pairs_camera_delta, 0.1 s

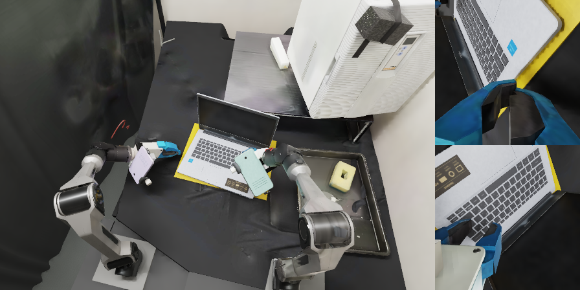R 123 59 1035, -34 8 94, -50 -86 -11, 40. L -162 21 1068, 75 6 66, -55 61 57, 0. Camera 969, 1 -53 -85

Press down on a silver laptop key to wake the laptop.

R: position x=-1 y=+8 z=+12 rotation rx=-0.6 ry=+0.5 rz=-0.2 grip=+1
